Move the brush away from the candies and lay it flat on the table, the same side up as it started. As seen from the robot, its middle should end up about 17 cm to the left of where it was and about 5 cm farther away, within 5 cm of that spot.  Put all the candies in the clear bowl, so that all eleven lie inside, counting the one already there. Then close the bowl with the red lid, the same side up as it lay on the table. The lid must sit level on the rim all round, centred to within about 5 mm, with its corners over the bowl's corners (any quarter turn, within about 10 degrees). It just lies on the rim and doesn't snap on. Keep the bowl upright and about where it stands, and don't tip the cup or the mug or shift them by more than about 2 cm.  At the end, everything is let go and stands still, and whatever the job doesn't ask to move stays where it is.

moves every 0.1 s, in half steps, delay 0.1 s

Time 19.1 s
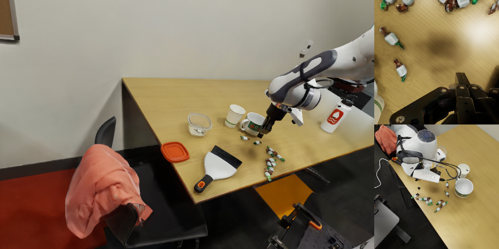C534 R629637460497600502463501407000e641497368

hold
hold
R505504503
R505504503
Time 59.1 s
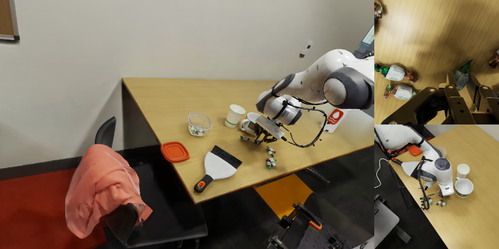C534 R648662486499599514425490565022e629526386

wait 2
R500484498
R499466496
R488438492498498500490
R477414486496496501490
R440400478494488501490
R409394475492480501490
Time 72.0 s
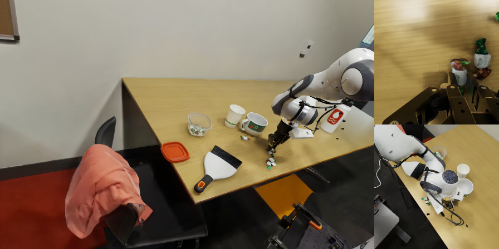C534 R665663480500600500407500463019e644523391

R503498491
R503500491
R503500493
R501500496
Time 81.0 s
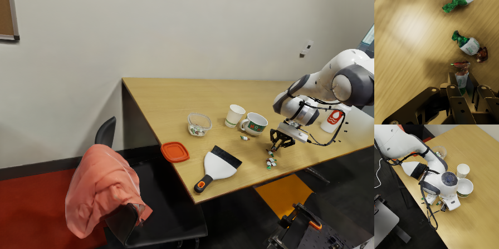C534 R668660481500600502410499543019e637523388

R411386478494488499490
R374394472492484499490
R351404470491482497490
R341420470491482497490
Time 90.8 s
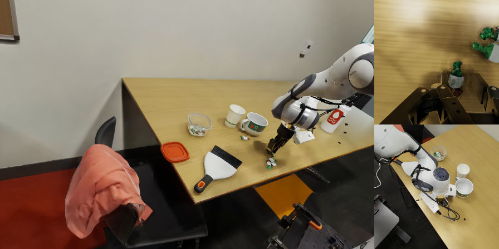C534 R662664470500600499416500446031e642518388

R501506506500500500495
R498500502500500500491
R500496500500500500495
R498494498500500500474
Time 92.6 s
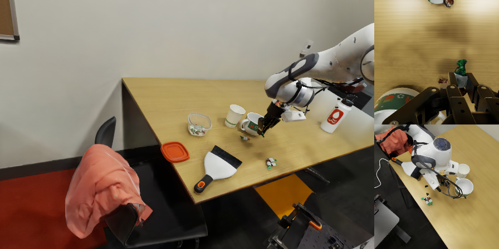C534 R631639476497600502410498456019e634508376

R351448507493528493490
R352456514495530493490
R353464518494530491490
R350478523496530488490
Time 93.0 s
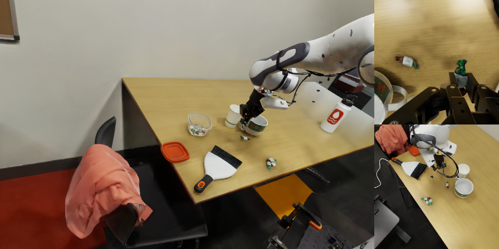C534 R605631476495600501406495468019e626509372

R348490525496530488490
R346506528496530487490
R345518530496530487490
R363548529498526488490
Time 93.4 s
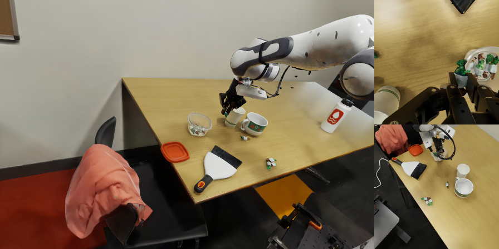C534 R580628478495600500402495481019e619518372

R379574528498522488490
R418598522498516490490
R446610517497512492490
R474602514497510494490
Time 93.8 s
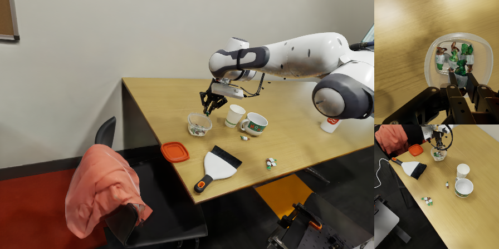C534 R564639480498600500401498488019e613532376

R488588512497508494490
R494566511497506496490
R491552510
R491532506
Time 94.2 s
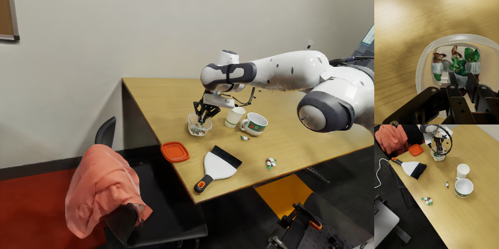C534 R564651482499600499401499489019e612543379

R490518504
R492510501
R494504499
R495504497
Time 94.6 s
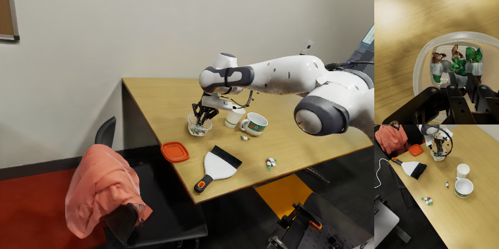C534 R563652482499600500401499490019e612545380

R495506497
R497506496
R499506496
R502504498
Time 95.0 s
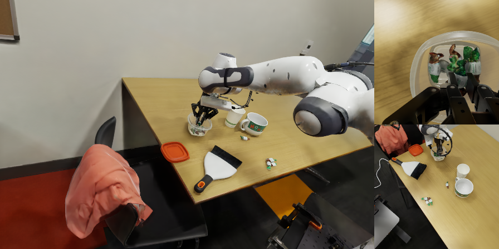C534 R562653482499600499400499491019e612546380

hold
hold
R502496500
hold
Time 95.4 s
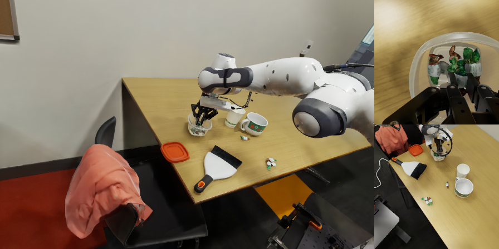C534 R562653482499600499400499492019e612547380

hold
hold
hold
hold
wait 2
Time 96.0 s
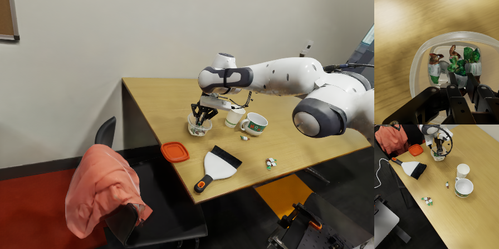C534 R562653482500600499400500491019e612547380

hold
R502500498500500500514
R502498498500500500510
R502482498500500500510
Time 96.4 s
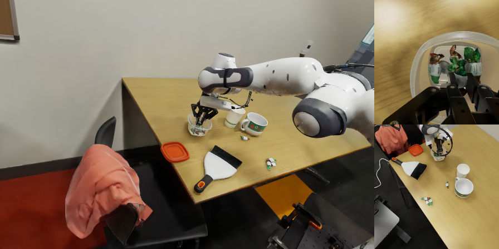C534 R563653482500600499400500491027e612546380

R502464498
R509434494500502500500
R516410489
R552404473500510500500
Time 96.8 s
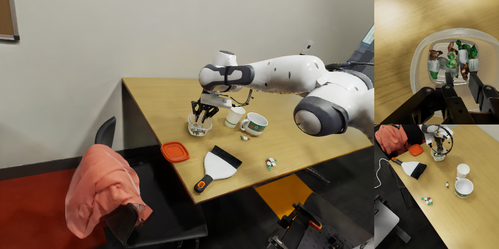C534 R562647483499600500400499491028e613542379

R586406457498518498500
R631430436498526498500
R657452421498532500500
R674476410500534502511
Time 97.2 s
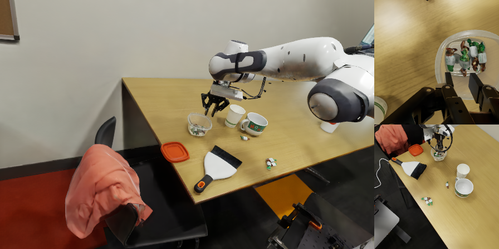C534 R576636480502600499400502501028e614528375

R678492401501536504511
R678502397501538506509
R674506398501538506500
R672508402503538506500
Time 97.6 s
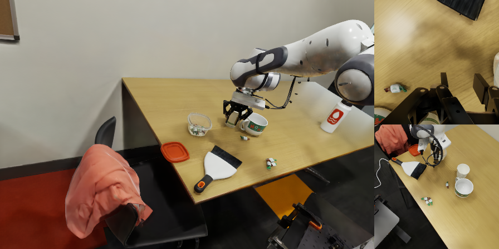C534 R602637470503600497402503519040e618513368

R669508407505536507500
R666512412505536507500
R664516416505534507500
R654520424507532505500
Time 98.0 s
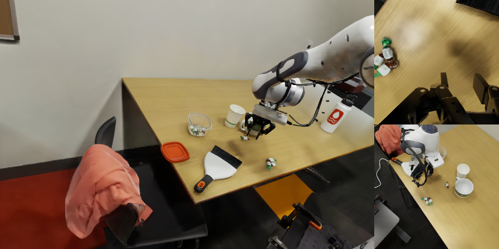C534 R628641458502600496407503538040e624505365

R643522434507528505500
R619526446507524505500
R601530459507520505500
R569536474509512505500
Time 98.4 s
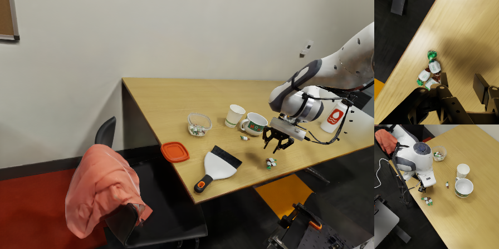C534 R648647448501600496414503552040e629502366

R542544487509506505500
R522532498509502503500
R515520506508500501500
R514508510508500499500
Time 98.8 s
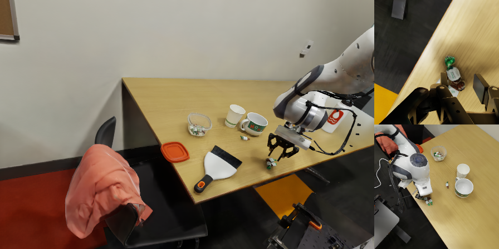C534 R651651445499600496415502553040e630502368

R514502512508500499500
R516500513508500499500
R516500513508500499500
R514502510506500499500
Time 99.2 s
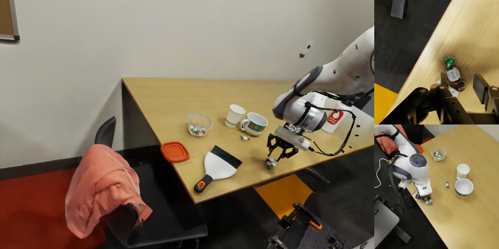C534 R651651446500600498416501554040e630503369

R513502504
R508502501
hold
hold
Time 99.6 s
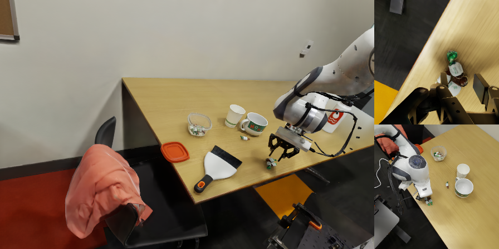C534 R653652447500600499416500553040e630503369

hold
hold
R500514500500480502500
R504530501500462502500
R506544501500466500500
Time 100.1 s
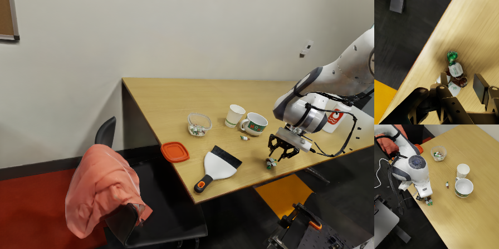C534 R652654446499600500410500544040e631504371

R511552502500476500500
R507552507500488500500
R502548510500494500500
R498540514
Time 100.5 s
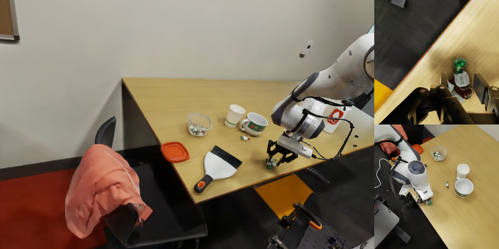C534 R654661445499600499407500538040e632507374

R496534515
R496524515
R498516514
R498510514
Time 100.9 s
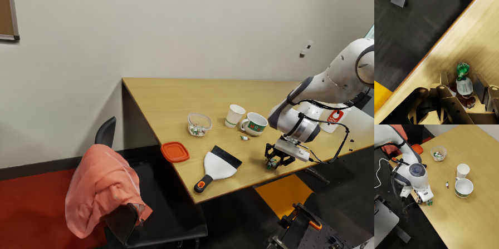C534 R653664445500600499407500538040e631510376

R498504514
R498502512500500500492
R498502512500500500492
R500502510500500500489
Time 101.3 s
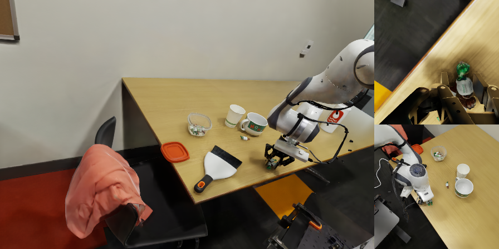C534 R653664446500600500407500537031e631510377

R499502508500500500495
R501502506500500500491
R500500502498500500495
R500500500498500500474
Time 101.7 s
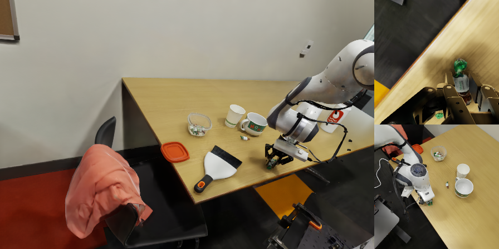C534 R653664447500600500407500537022e631511377

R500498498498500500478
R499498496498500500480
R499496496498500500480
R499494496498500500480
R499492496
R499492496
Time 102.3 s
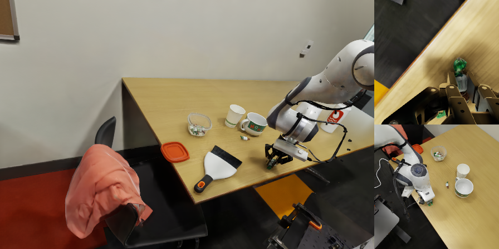C534 R653664447500600500407500537020e631511377

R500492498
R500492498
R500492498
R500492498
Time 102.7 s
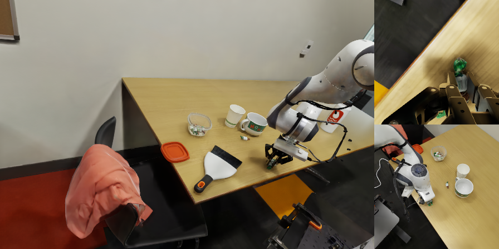C534 R654664447500600499407500537020e631511377

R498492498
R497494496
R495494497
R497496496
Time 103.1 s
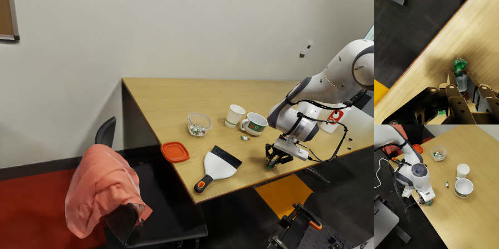C534 R653664448500600499407500537020e631511377

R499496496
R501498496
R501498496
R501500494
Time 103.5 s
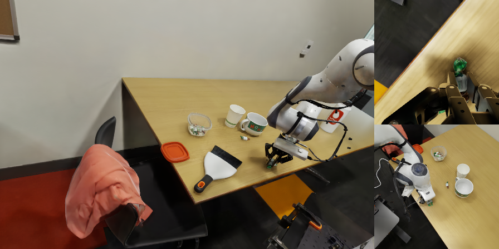C534 R653663448500600499407500537020e631510377

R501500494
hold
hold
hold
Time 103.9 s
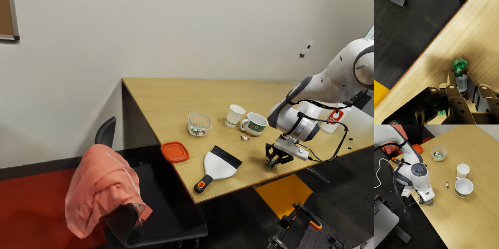C534 R653663447500600499407500537020e631510376

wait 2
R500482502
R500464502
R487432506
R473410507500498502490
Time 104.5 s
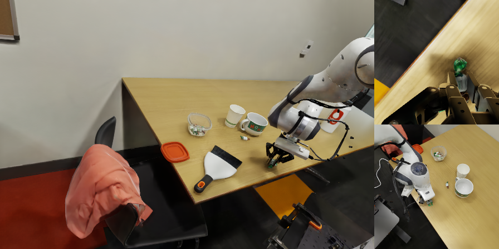C534 R654660448501600499407501537020e631507374

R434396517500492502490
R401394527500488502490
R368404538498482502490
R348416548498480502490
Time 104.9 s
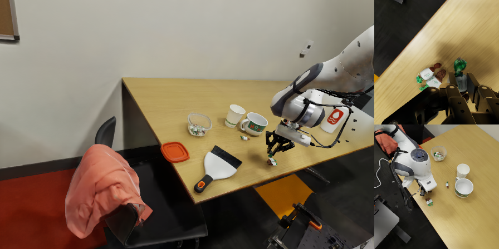C534 R642645451500600499405500531020e630501366

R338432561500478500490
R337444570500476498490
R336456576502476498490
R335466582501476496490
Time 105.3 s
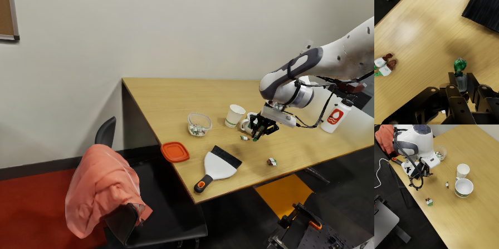C534 R616633457498600499402498519020e626500361

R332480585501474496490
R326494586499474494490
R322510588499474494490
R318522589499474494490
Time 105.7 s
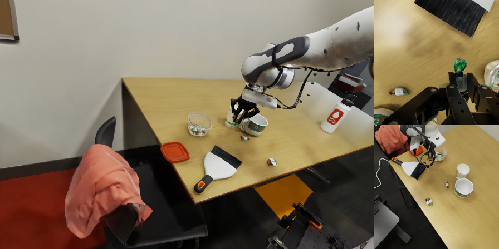C534 R587625467497600499400497505020e619508364

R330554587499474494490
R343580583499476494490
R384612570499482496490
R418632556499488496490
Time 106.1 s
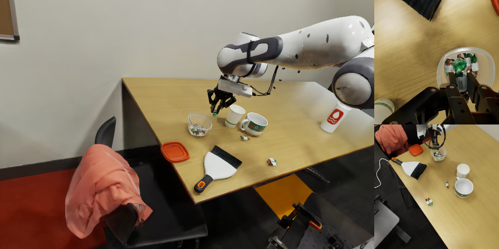C534 R568629474499600500400499495020e613521369

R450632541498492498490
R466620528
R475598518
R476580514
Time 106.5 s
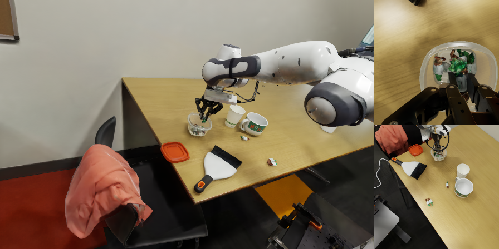C534 R564645478502600500400502492020e610535375

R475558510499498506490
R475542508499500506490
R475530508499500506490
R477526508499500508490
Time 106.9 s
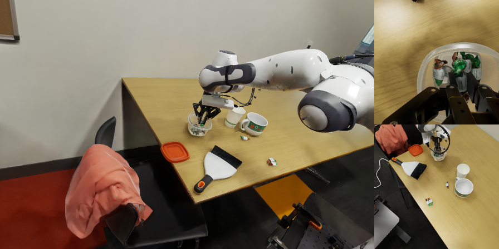C534 R564649479503600500400503491020e610540377

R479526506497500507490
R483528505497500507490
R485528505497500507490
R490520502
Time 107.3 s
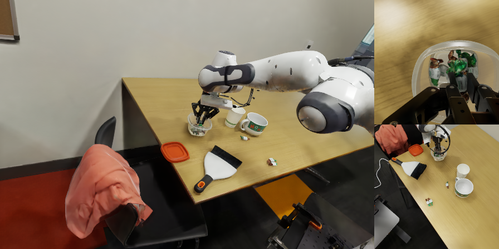C534 R562652479501600499400501492020e611542378

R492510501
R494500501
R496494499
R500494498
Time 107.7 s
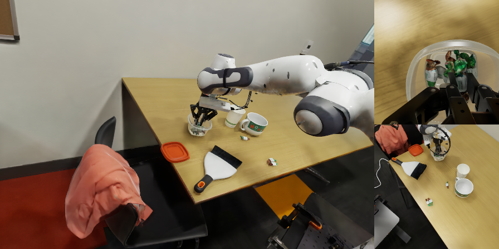C534 R561653480499600499400499492020e611544379

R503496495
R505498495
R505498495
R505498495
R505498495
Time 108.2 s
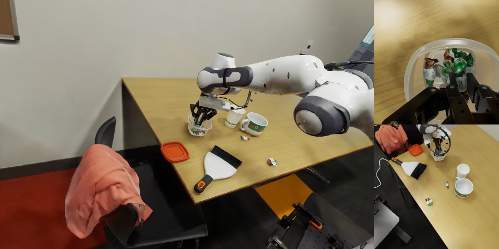C534 R561652480499600499400499492020e611544379

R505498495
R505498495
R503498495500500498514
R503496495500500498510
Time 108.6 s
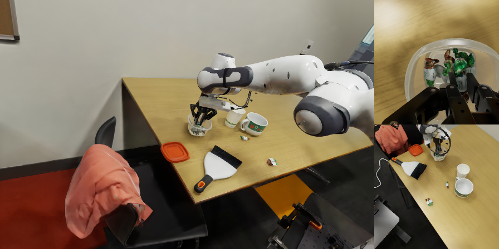C534 R561653480500600499400499491020e611544379

R501478496500500498510
R502460498
R511432494500504500500
R521410492502506498500
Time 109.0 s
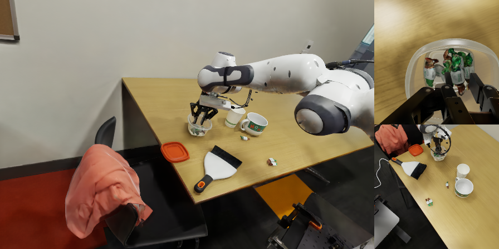C534 R561648480499600499400498492030e612540378

R560406482502520498500
R590410471499534496500
R633436456499552496500
R659458447500566498500
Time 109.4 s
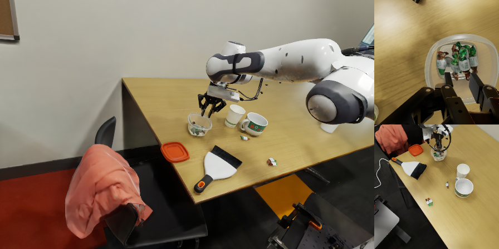C534 R574636479500600498400500507030e613527374

R675482443502574500510
R679496440504578499510
R678504438504578499508
R673508441506578499500
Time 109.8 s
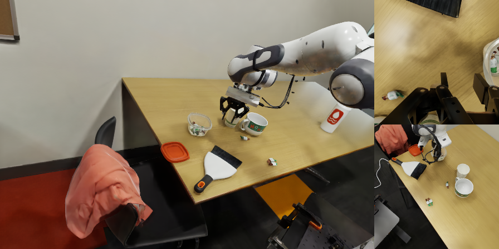C534 R601636471500600496409501542040e617515369

R669510445508578499500
R668510450508578499500
R667514456508578499500
R666516460508578497500
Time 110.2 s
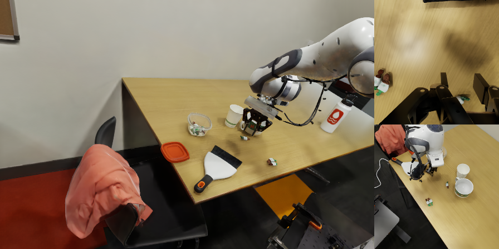C534 R628640462499600496431502573040e621508367

R655518468508572497500
R644522476508568497500
R619526486510558496500
R601530495510550496500
